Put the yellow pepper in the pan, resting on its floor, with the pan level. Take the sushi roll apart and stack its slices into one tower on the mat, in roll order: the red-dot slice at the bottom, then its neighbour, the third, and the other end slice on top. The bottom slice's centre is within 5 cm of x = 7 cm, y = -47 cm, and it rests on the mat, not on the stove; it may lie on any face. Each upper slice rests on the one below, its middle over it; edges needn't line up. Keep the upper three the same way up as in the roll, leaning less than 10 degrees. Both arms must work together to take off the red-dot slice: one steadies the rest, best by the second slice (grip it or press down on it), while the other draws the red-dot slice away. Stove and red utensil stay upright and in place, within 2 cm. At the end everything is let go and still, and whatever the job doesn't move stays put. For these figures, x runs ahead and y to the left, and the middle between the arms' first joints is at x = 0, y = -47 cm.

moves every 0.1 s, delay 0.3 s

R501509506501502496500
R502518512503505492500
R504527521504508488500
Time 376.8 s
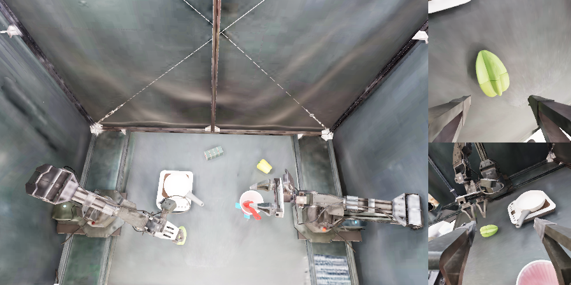C565 R537744312401510508511539592068 L467790280544590491416544533069

R505533524505509486500
R504524519504507489500
R506523519503507488500
R508527522503508486500
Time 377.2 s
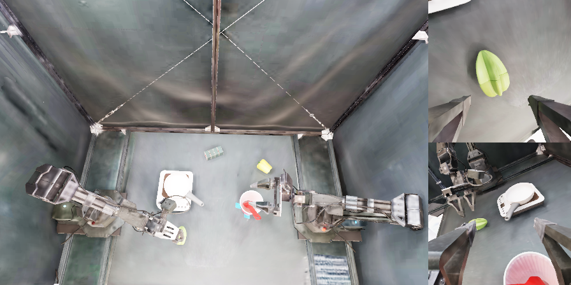C565 R538751316403520514520533592068 L467791280543590491416544533069

R506520518503506489500
R507519520504506488500
R509522523504507486500
R513524529505508483500
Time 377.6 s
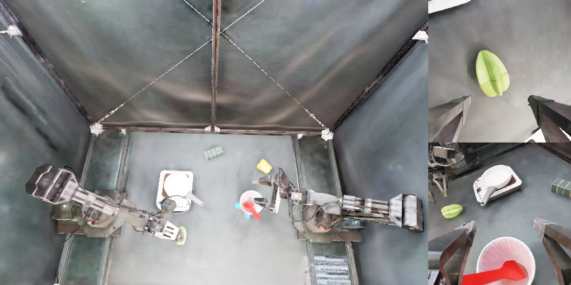C565 R541761322409534523532525591068 L467791280543590491416544533069

R513521531505508482500
R515518531504507482500
R517517532502507481500
R519515532499507482500
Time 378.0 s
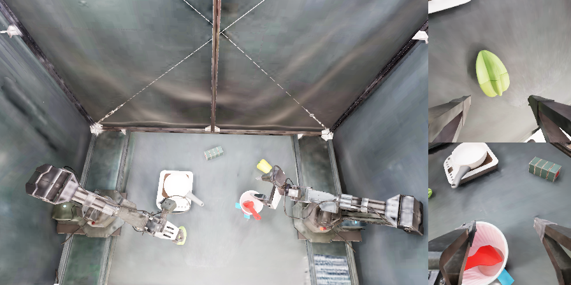C565 R546771330419550531543514589068 L467791280543590491416544533069

R521514532496508483500
R513506521495507491500
R514504520495507491500
R517506522495506489500
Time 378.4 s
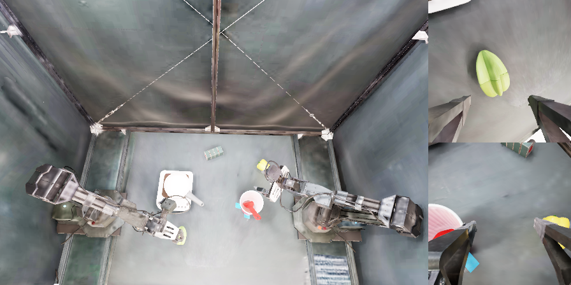C565 R554779340437568538550498586068 L467791280543590491416544533069

R514503520496505491500
R513502518495505493500
R512502516494503493500
R514502518494504493500
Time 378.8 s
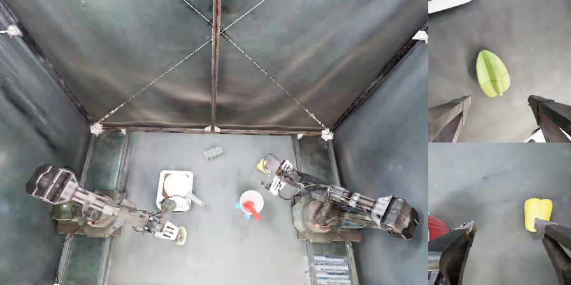C565 R561784346451579537556496583068 L467791280543590491416544533069

R510500516495504495500
R507498513496503497500
R505497512496502498500
R504497511497502498500
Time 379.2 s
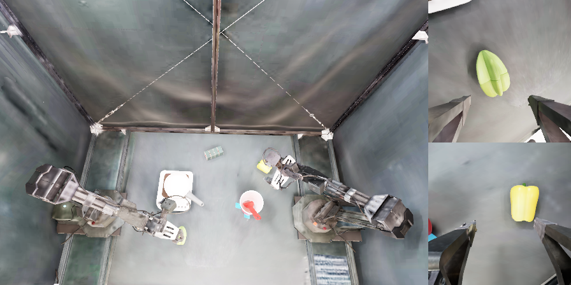C565 R566787350461586532559496581068 L467791280543590491416544533069

R503496510497502499500
R503496509497501499500
R503496510498501499500
R503496510498502499500
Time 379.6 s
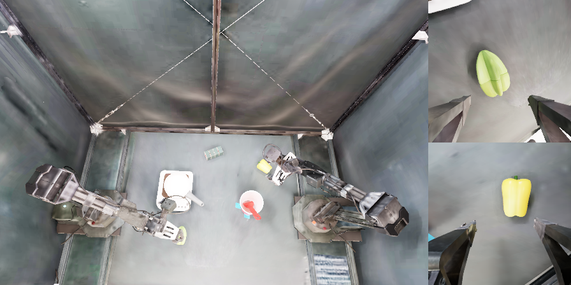C565 R569788353466590528560498580068 L467791280543590491416544533069

R501495508
R499494506
R497494505
R497493505
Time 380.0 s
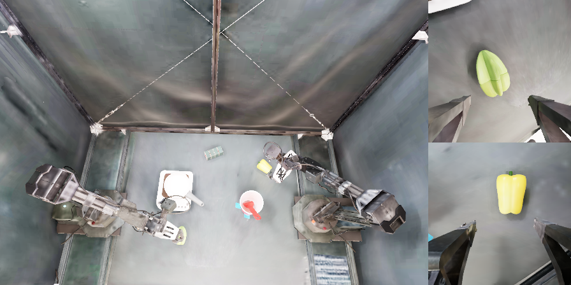C565 R571789355469592524561500579068 L467791280543590491416544533069

R497493505
R497493505
R498495503
R498496502
R499498501
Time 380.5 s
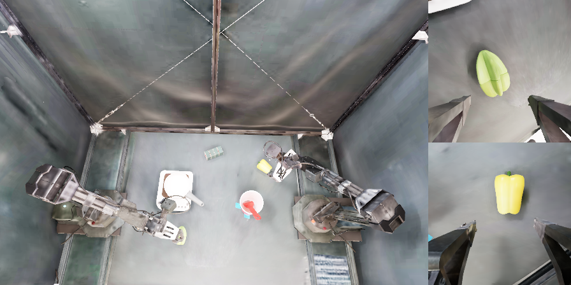C565 R571788355469592524561500579068 L467791280543590491416544533069

R499498501
hold
hold
hold
hold
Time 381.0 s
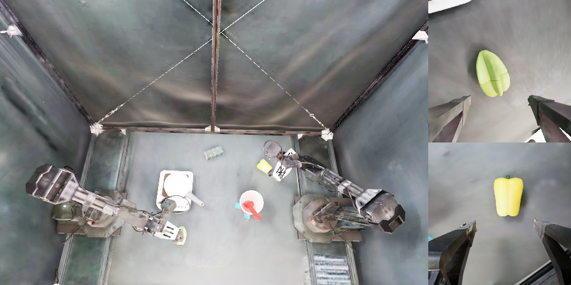C565 R571787356468591525561500579068 L467791280543590491416544533069

hold
R497510506
R494518512500501500500
R492526514
R492527512
R493525509
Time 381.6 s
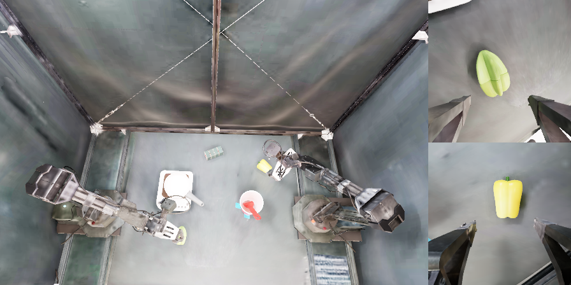C565 R570789357468591525561500579068 L467791280543590491416544533069

R494520505
R495517503
R496515502
R497513501
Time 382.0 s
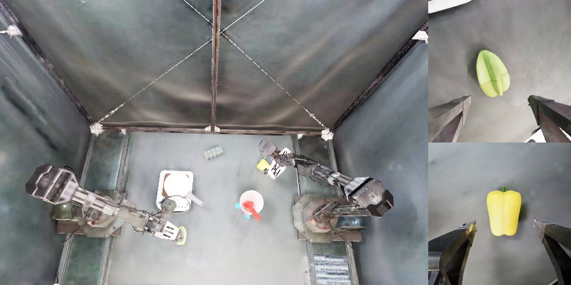C565 R568797361468591526562500578068 L467791280543590491416544533069

R497511500
R497511499
R496511499
R497511499
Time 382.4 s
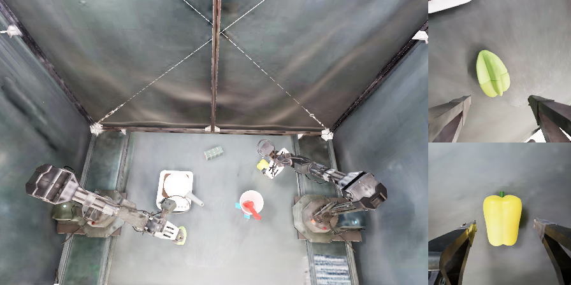C565 R567801363468591526563500578068 L467791280543590491416544533069

R497508498
R498505497
R498503497
R498503497
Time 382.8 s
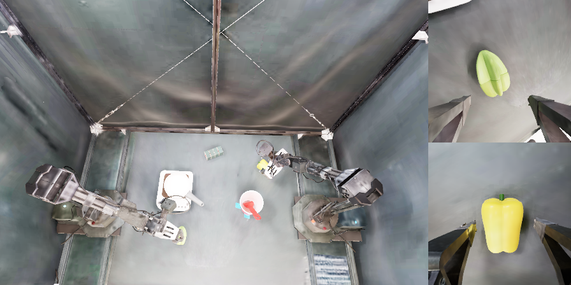C565 R566804364468591526563500578068 L467791280543590491416544533069

R498503497
R499503498
R499502497
hold
hold
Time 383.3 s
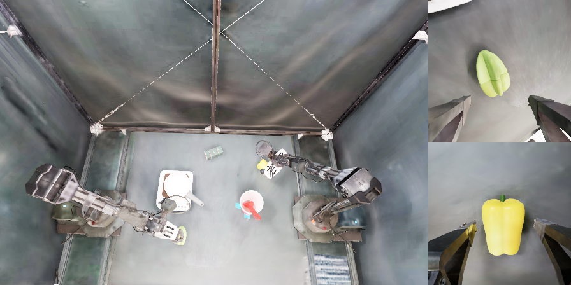C565 R566804363468591526563500578068 L467791280543590491416544533069

R501501498
hold
hold
R501501499499501500460
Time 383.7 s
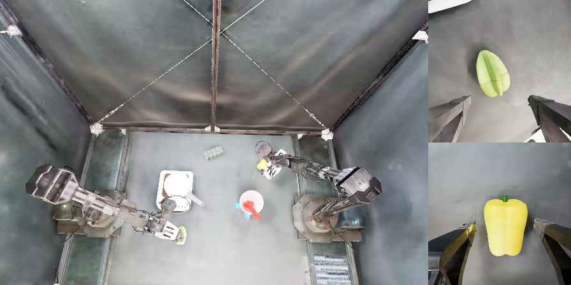C565 R566804363468591526562500578068 L467791280543590491416544533069

R501501499499501500460
R501501500499501500467
R501501499500501500483
R501501500500501500483
R500500500500500500484
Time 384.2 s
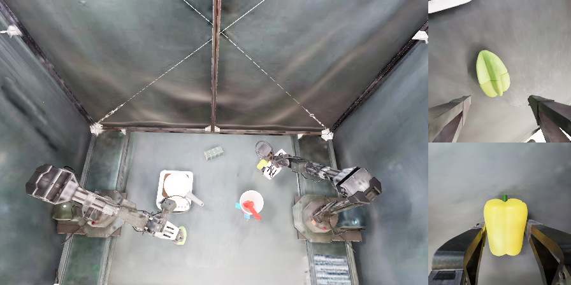C565 R566805363468591525562500578040 L467791280543590491416544533069

R500489500
R500479499499498500490
R493464500499497500490
R486455502500496500490
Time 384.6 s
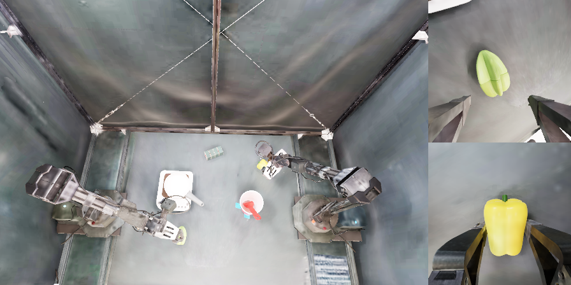C565 R566805363468592525563500578039 L467791280543590491416544533069

R475461498499492500490
R466470493499487499490
R471480494500490500490
R470484493500490500490
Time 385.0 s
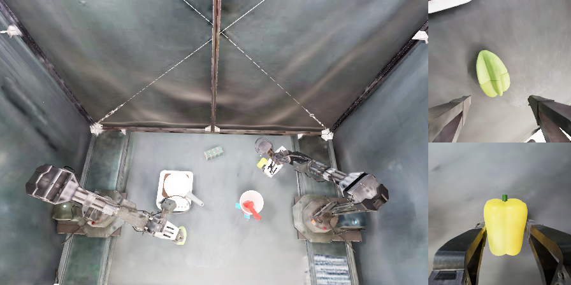C565 R564795362469593521560503580039 L467791280543590491416544533069

R466486492499490500490
R462486489499488500490
R460486488499488500490
R459487488499488500490
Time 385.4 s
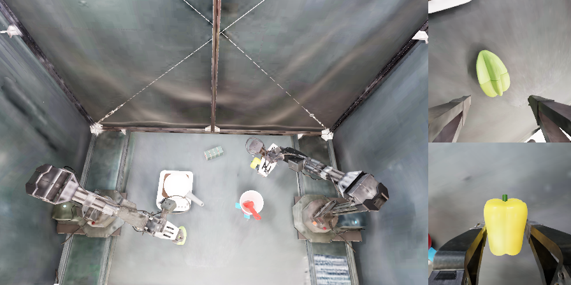C565 R554789359468594515549503587039 L467791280543590491416544533069

R458486488500488500490
R471489492501492500490
R470489492501493501490
R465488493500492501490
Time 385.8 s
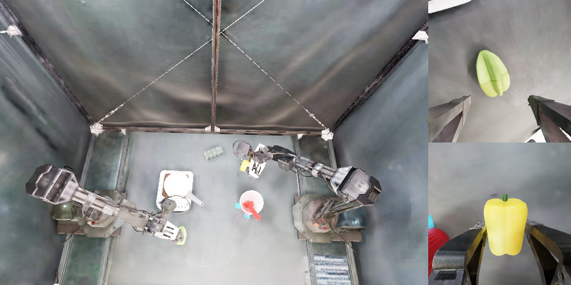C565 R541786354467594508536505593039 L467791280543590491416544533069

R459487489500491501490
R470490491500493501490
R470489492501494502490
R465488493501493502490
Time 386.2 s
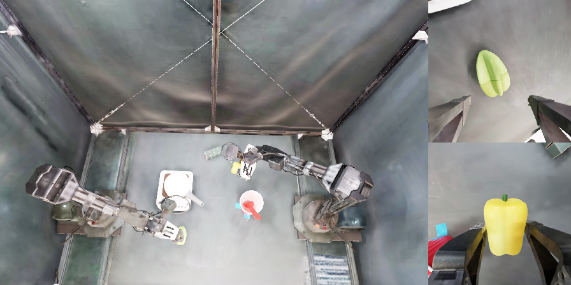C565 R530784351468595504527505596039 L467791280543590491416544533069

R458487491501491502490
R469489492501494502490
R469489493501495502490
R465489492501494503490
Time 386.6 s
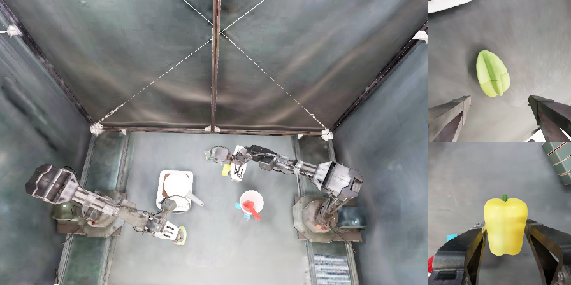C565 R520782348468595501519506598039 L467791280543590491416544533069

R458487491502493503490
R469488492502494503490
R469489492501495503490
R463488493501495504490
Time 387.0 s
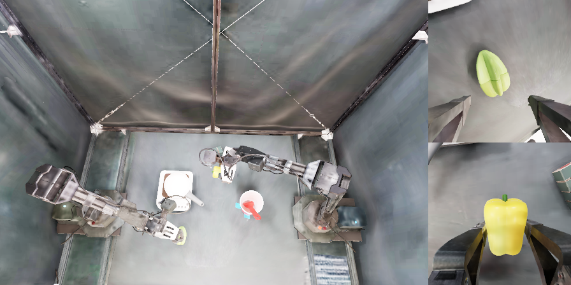C565 R509781345467594499511506599039 L467791280543590491416544533069

R457487492502494504490
R469487493502495504490
R469488492502495504490
R463486493502495505490
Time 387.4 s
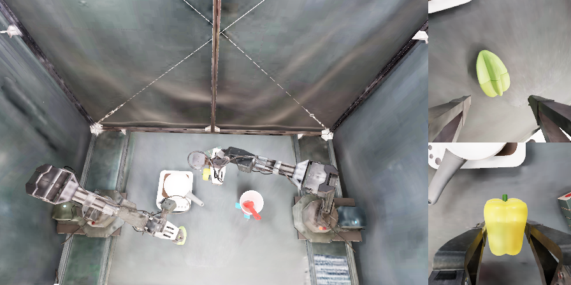C565 R496781343466594497504505600039 L467791280543590491416544533069

R463487493502496504490
R461488490502495505490
R458488490502495506490
R459488491502495506490
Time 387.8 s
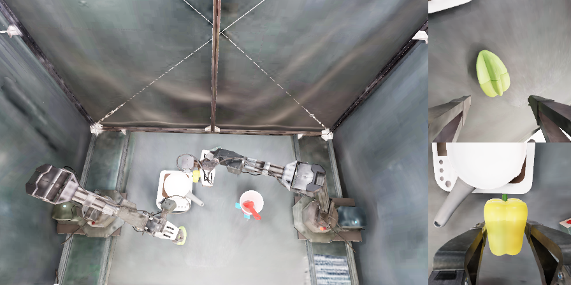C565 R487781341465594496499504600039 L467791280543590491416544533069

R459493490502495505490
R459497489502495504490
R462500489501495504490
R475505492501497504490
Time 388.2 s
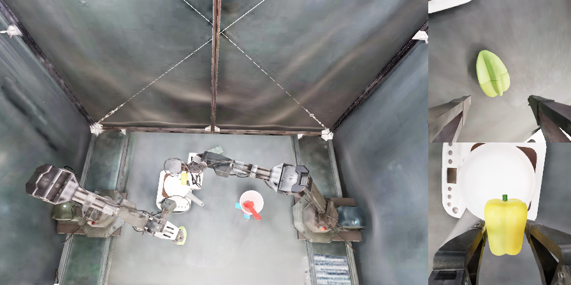C565 R474782338463593495493502600039 L467791280543590491416544533069

R486507496501498504490
R492506499501499504490
R495503500
R497503499
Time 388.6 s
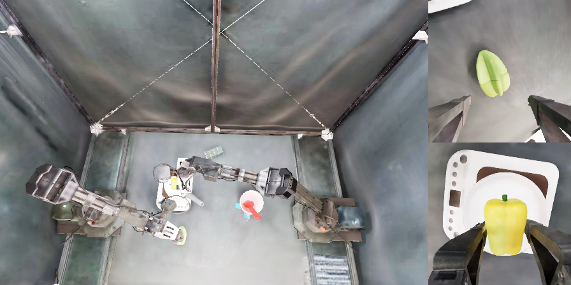C565 R464788335462592494488502599039 L467791280543590491416544533069

R497502499
R498500499
R497498499
R498498499
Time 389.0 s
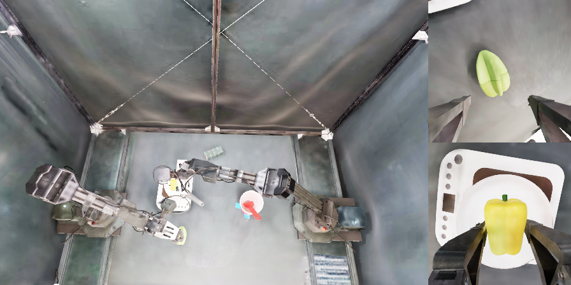C565 R463793335461592495488501599039 L467791280543590491416544533069

R498500499
R498503499
R498503499
R499503499
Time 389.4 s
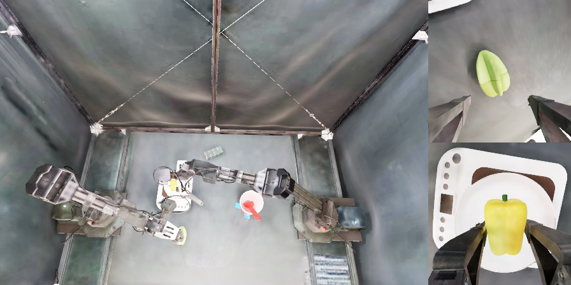C565 R463794335461592495488501599039 L467791280543590491416544533069

R500502499
R500503499
R500502499
R500502500
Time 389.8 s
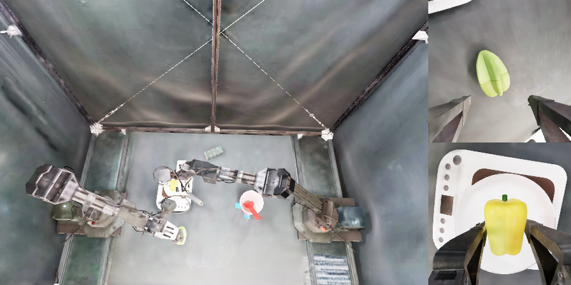C565 R463794335459591495488501599039 L467791280543590491416544533069

R499502499
R499502499
R499502499
R500502499
R499502499
R500502499
R500502499
R500502499
R500502499
R499502499500500500518
R500502499500500500518
R500502499500500500513
R499493499
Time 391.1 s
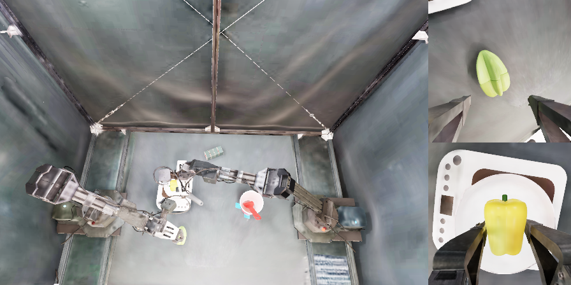C565 R463795335459591495488501599040 L467791280543590491416544533069

R499493499
R499493499
R499482499500499501500
R499470499500498502500
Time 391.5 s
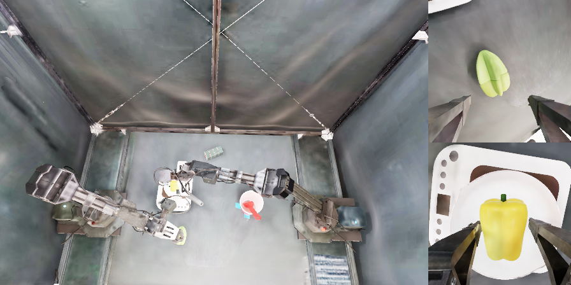C565 R463797335460592494488501599055 L467791280543590491416544533069

R500456499500497503500 L505495507501501497500
R500443502500496505500 L509491514503502494500
R499442503500497506500 L511489516504501493500
R506442505500496508500 L513487522505502492500
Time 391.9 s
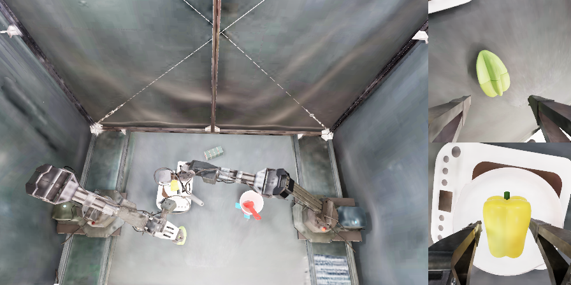C565 R464796334463593493487502599055 L467791280544590491417544533069

R513444509501495508500 L515483526507503490500
R520444512501495508500 L518481531508503488500
R515459511500497506500 L513485523506502491500
R519462510499495507500 L511488525507502492500
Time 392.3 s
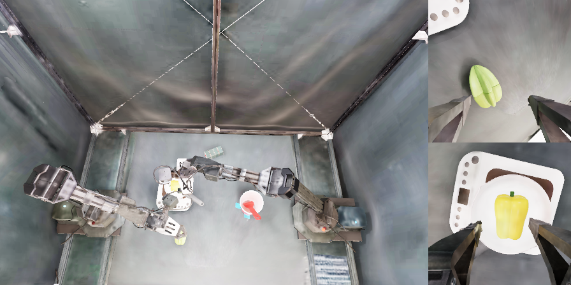C565 R466783333460591490480502598055 L472787285550586494421549538069

R524464511499493507500 L512488528508502492500
R528460513499492508500 L514486534510502491500
R530465517499494508500 L514486537511503492500
R531474516499494508500 L513487539512503492500
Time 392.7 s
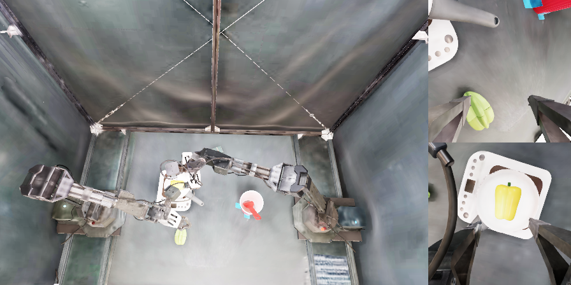C565 R472772334456589487472501596055 L477782294560580499428554544069

R527480516499496507500 L511489535511502493500
R525488517498497506500 L511490536511502494500
R526495520498498505500 L511491538513503495500
R527498521498498504500 L511494542514503496500
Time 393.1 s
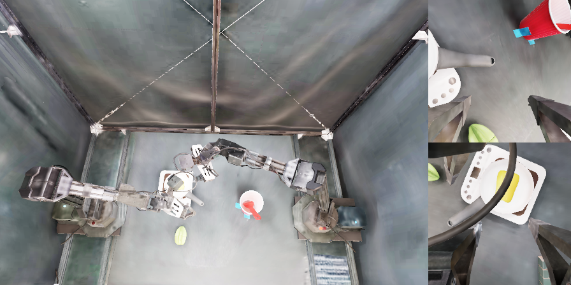C565 R483764339450585481462499593055 L482778309568573508435554553069

R519496516498499504500 L509495530510502497500
R518502519498500504500 L509497529509502498500
R519509523497500504500 L510498531511504498500
R520511525497501503500 L509500532511503499500
